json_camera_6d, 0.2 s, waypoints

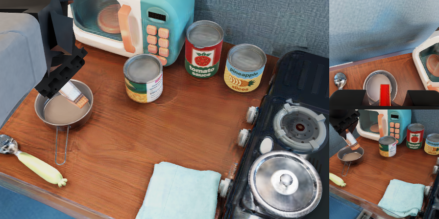R -156 -43 599, -36 -1 93, 64 -73 24, 15. Camera 579, 0 -58 -81
{"arm": {"position": [-0.156, -0.043, 0.599], "rotation": [-0.683, -0.680, -0.268, 0.638, -0.734, 0.235], "gripper": 0.015}}

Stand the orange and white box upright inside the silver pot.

{"arm": {"position": [-0.165, -0.071, 0.600], "rotation": [-0.488, -0.757, -0.435, 0.775, -0.605, 0.182], "gripper": 0.000}}
